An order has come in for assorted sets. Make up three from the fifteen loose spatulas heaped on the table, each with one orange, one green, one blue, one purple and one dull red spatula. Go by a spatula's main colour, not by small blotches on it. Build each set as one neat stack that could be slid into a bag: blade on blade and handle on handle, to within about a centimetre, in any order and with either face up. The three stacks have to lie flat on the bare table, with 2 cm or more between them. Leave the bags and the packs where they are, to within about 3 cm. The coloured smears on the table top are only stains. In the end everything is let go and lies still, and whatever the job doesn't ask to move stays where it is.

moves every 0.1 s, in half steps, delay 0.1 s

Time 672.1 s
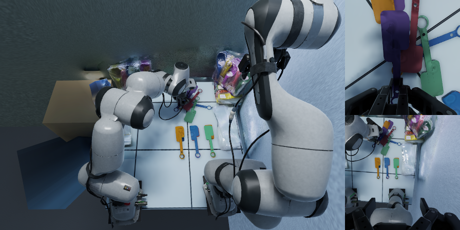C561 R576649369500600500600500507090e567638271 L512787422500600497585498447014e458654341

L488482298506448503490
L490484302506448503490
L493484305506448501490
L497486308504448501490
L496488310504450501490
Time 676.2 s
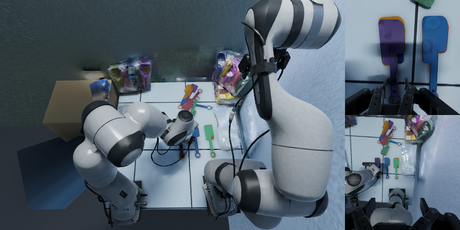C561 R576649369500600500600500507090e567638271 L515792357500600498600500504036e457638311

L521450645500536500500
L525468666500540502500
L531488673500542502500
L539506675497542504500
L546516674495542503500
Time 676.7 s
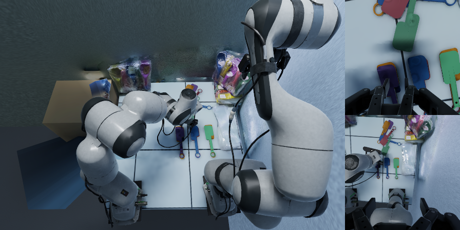C561 R576649369500600500600500507090e567638271 L520781386501600502598500482036e457641318

L548518674495542503500
L549514677496544501500
L549510679496544501500
L549508679496544501500
L544506659496540501500
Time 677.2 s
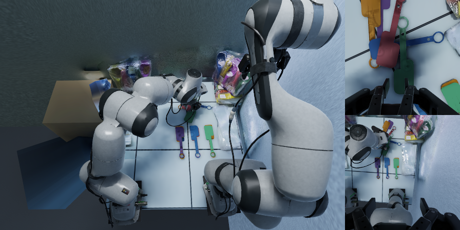C561 R576649369500600500600500507090e567638271 L527783418500600502591501458036e464654337

L540506640496536499500
L531504602496530499500
L525502572496522499500
L517498540496516499500
L510494520496512499500
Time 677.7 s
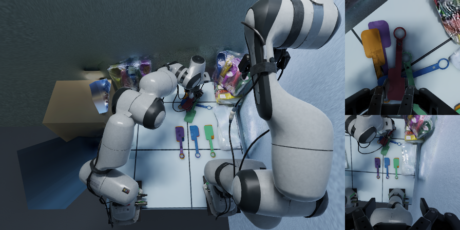C561 R576649369500600500600500507090e567638271 L532785439499600502583502444036e468668350

L507490507496508499500
L506488499496508499500
L505488497496506499500
L505490497496506497500
L502492498496506497500
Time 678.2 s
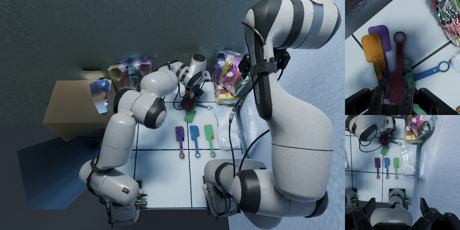C561 R576649369500600500600500507090e567638271 L533785441499600501581502442036e469671351

L500496500
hold
hold
hold
L503502496
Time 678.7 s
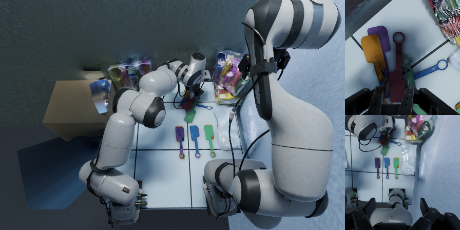C561 R576649369500600500600500507090e567638271 L533784441500600500580500440036e468671351

L505502497
hold
hold
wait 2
L505508507500498500493
L509518514500498500493
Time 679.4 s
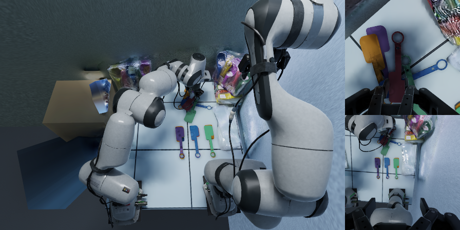C561 R576649369500600500600500507090e567638271 L533784441500600500580500440036e468672352

L524532535500500500493
L537544552
L539548552
L536550548
L524542533
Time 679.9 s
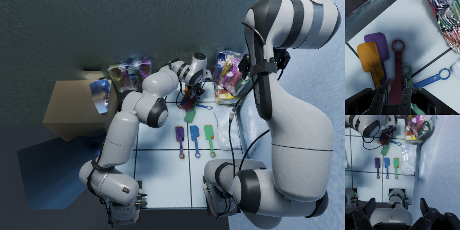C561 R576649369500600500600500507090e567638271 L537789446501600499580499440028e470679355

L514530523
L505518515
L500510510
L499506506
L499506504
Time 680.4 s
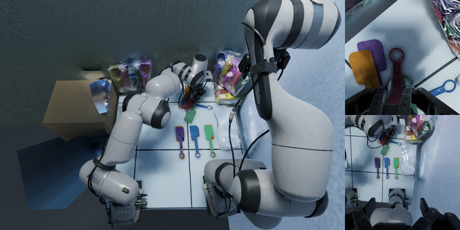C561 R576649369500600500600500507090e567638271 L540795449502600499580498440028e473687358

L499504504
L499502506
L499502506
L497500506503502505500
L497500506
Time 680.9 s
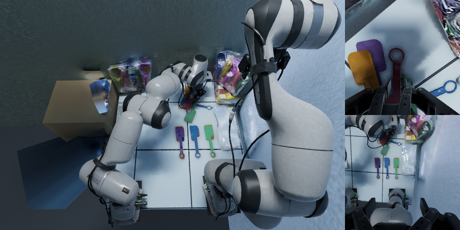C561 R576649369500600500600500507090e567638271 L540796449501600499580498440028e473688358

hold
hold
hold
hold
hold
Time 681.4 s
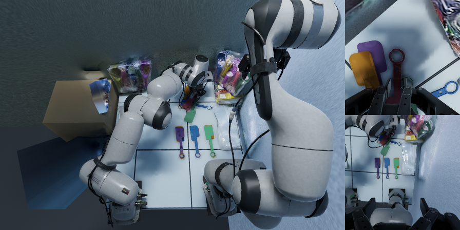C561 R576649369500600500600500507090e567638271 L540796450500600500580500439028e474688358

hold
hold
hold
L500500498500500500472
L500502500500500500472
L500502498500500500472
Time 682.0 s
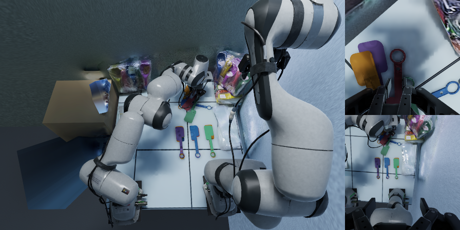C561 R576649369500600500600500507090e567638271 L539796450499600500579500439028e474688358

L500502498500500500485
L500502498500500500485
L500500498500500500485
L500490498
L500482498
L502464498
L500446498
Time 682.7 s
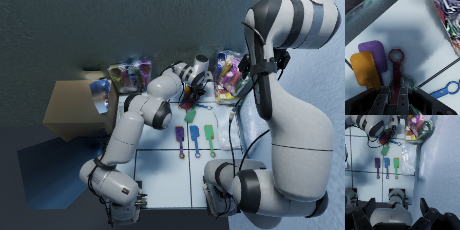C561 R576649369500600500600500507090e567638271 L539796450499600500579501439015e474688357

L501436496
L499432494
L500444492
L500456490
L500470490
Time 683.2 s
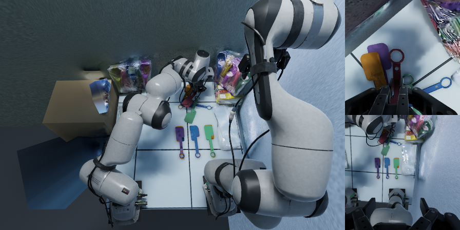C561 R576649369500600500600500507090e567638271 L539787451499600501580501439015e474685357

L500480488
L500486488
L500488488
L500488490
L500488490
L500490490
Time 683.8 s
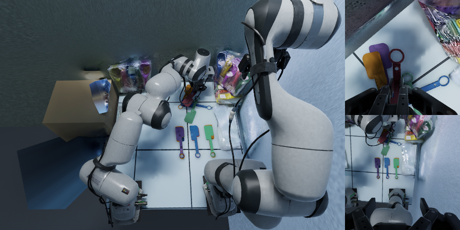C561 R576649369500600500600500507090e567638271 L540785451499600501579501439015e473684356

L500492492
L498496491
L497500493
L497502493
L499502496
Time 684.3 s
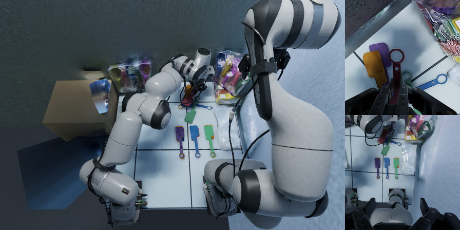C561 R576649369500600500600500507090e567638271 L540783450498600500579501439015e473683356

hold
hold
hold
L504500503
L504502503
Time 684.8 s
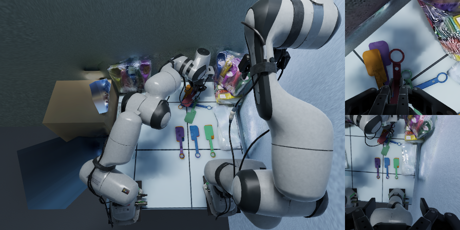C561 R576649369500600500600500507090e567638271 L539783449498600500579501439015e473682356

L504502503
L504502503
L504502503
hold
hold
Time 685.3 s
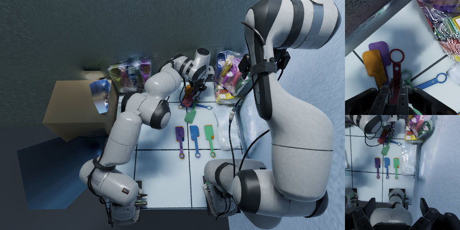C561 R576649369500600500600500507090e567638271 L539783449499600500580501439015e473682356

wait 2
L498502489500510500490
L494504478500518500490
L484504446500546500490
L471500417500570500490
L454494371502596502490
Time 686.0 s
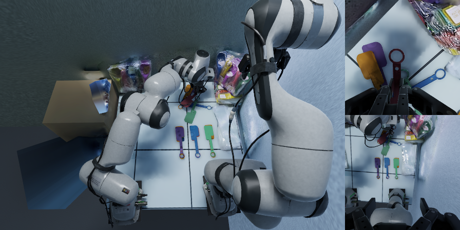C561 R576649369500600500600500507090e567638271 L540785446501600499570499429015e471679354

L434490334503614507490
L423486310505624507490
L415484296504630509490
L411484297507632507490
L410486301507632507490
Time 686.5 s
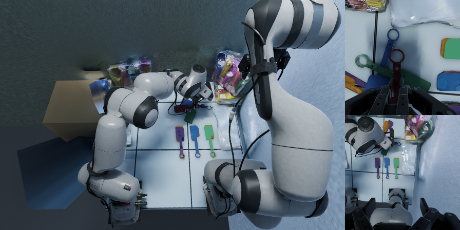C561 R576649369500600500600500507090e567638271 L534786417502600497503497400015e462659345

L413486308509632506490
L416486315509632506490
L419488319509632504490
L422488324509632504490
L432496348510620502490
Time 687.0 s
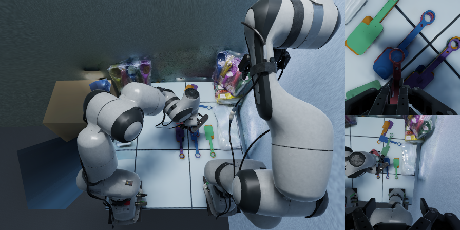C561 R576649369500600500600500507090e567638271 L523786380501600497425499434015e453643327

L439500372510610502490
L453508416510582502490
L470516447510560502490
L488520479508534502490
L502524498506518499490
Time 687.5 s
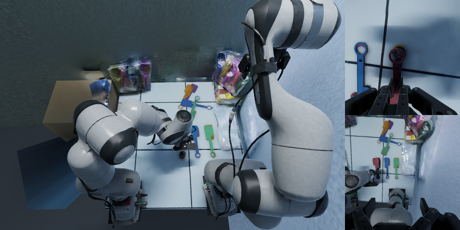C561 R576649369500600500600500507090e567638271 L513790358499600499401499485015e451637311

L512520511504508499490
L518520512
L521516508
L525512507
L527506509
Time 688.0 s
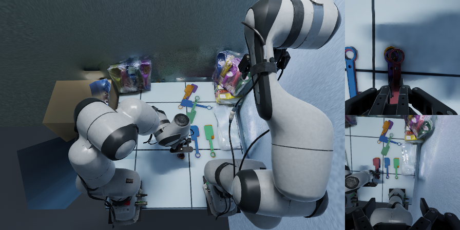C561 R576649369500600500600500507090e567638271 L510793356499600501400499493015e451637314

L526502511
L526500511
L526498513
L526498513
L526498513
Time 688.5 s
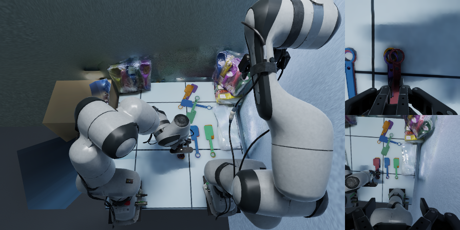C561 R576649369500600500600500507090e567638271 L510794356499600501400499493015e451638316

L524498511
L519500508
L509502504
hold
L496502501
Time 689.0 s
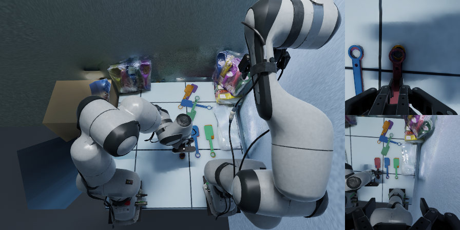C561 R576649369500600500600500507090e567638271 L514794357500600502400500492015e452639317

L494500501
L496498499
L496496499
L496496499
L496496499
L496496499
L496496499
L498496500
L498496500
L498496500500502500514
L498496502500502500513
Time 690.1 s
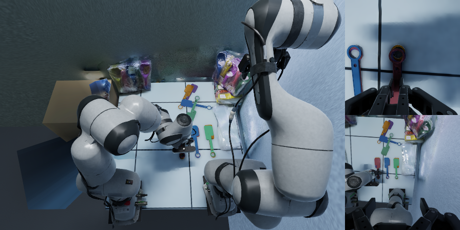C561 R576649369500600500600500507090e567638271 L513795357500600501400500492015e452639318

L498496502500500500513
L497496504500500500507
L497490504
L498484502
L500472508500490500507
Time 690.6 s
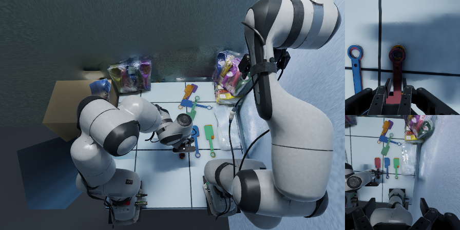C561 R576649369500600500600500507090e567638271 L513794357499600502400500492029e452639317

L501464515500480500507
L507456536500450500506
L512452553500424500500
L523458582500392498500
L533468600500372498500
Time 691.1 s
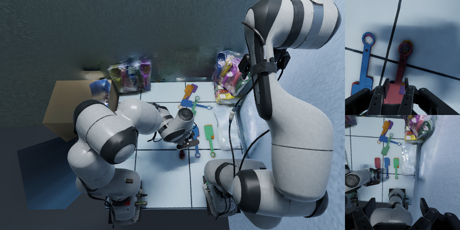C561 R576649369500600500600500507090e567638271 L514787362498600502406499465036e451637312

L539484614499360496500
L546500617497356495500
L550518618495356495500
L552532620493356495500
L552538622493356497500
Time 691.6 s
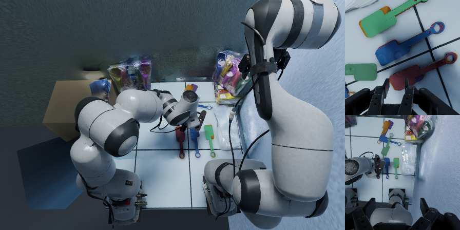C561 R576649369500600500600500507090e567638271 L520779383499600504470503405036e452639318

L549540626493354497500
L547540627494354499500
L547538627496354499500
L543538612494364499500
L541538595494376499500
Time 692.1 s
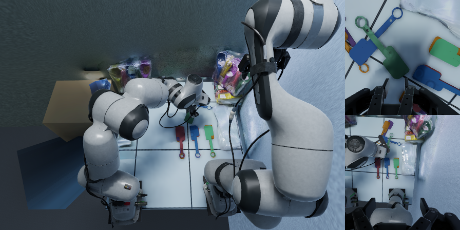C561 R576649369500600500600500507090e567638271 L527779405500600503561502420036e457647332

L531538569494406499500
L521538551496430501500
L512538531496458501500
L505536517496476501500
L502534511496488501500
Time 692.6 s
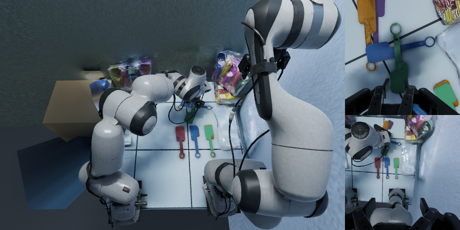C561 R576649369500600500600500507090e567638271 L532779416500600502592500460036e462653337

L498534508496492501500
L499534506498494502500
L499534506498494502500
L499532506
L503524507
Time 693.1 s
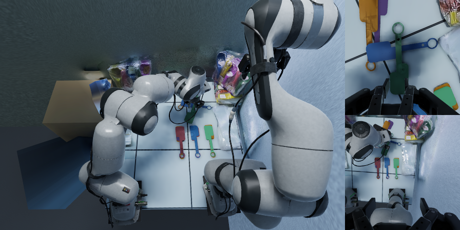C561 R576649369500600500600500507090e567638271 L531781416500600501593500463036e463654338

L505512507
L505502505
L502496502
L500494500
L498494500
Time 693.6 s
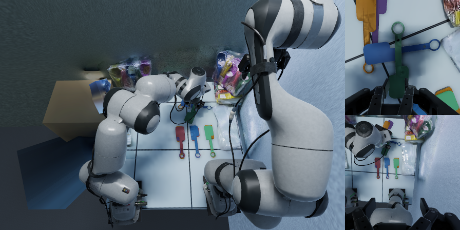C561 R576649369500600500600500507090e567638271 L532784417500600500593500464036e465656340

L498496498
L496496497
L496496497
L495496495
L495496495
L495496495
L495498495
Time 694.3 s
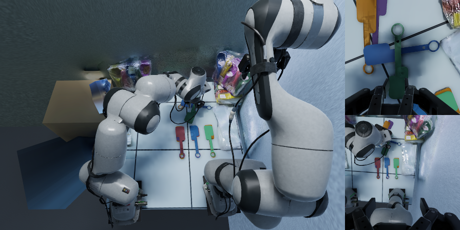C561 R576649369500600500600500507090e567638271 L532784418500600501593500464035e465656340

L495500495
L495502495
L497502495
hold
hold
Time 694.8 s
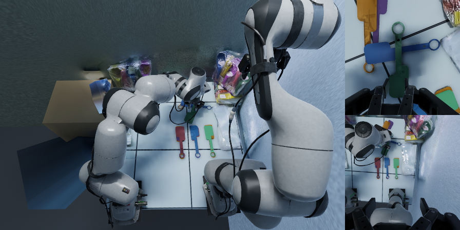C561 R576649369500600500600500507090e567638271 L532784417500600500593500464035e464656340

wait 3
L504502511
L506504520
L517512546
L529520573
L541538594
L545556603
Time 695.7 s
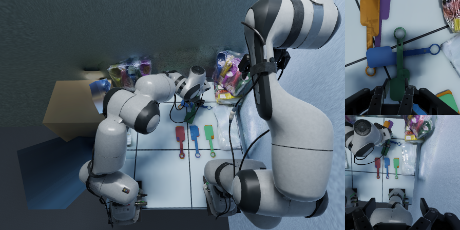C561 R576649369500600500600500507090e567638271 L532783421501600502594500465035e465657341

L542568590495504503500
L535570572495506505500
L525560550495506505500
L516546534497508506500
L508532522497508506500
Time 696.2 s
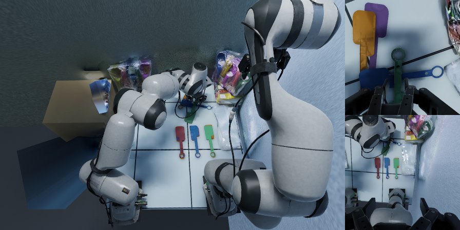C561 R576649369500600500600500507090e567638271 L537791432502600501594499467035e469669349

L503524517499508506500
L499520514499508506500
L499520514499508506500
L499518514499508504500
L499518514499508504500
